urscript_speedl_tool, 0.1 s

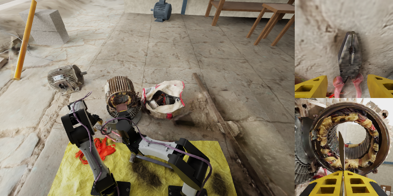R -129 603 419, -27 14 95, -6 -99 13, 1. L -339 818 441, 29 96 -2, 48 -14 87, 46. Camera 828, 1 75 66, 100 -2 0

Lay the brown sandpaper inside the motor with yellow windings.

speedl(in_tool([0.000, 0.000, 0.000, 0.00, 0.00, 0.00]), a=5) # right
rq_move(255) # right
speedl(in_tool([0.000, 0.000, 0.000, 0.00, 0.00, 0.00]), a=5) # left
rq_move(132) # left
